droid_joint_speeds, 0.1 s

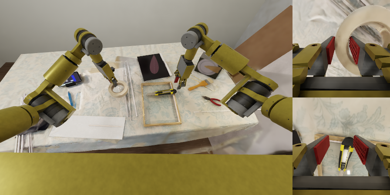R joints -34 95 -143 62 41 -100 -52, 563 -196 80, 2 4 -100, -98 -20 -3, 48. L joints -136 -93 132 -77 -29 104 -5, 573 226 78, 13 -10 -99, -65 -76 -1, 28. Torso joints 388. Base. Head 0 55. Camera 63 0 684, 55 1 -84, 1 -100 -1

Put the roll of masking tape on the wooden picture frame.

[0.00, -0.62, 0.34, 0.05, 0.31, 0.18, -1.03, 0.41, 0.21, -0.39, 0.33, -0.30, 0.20, 0.19, -0.54, 1.00, 0.000, 0.000, 0.000, 0.00, 0.00, 0.00]
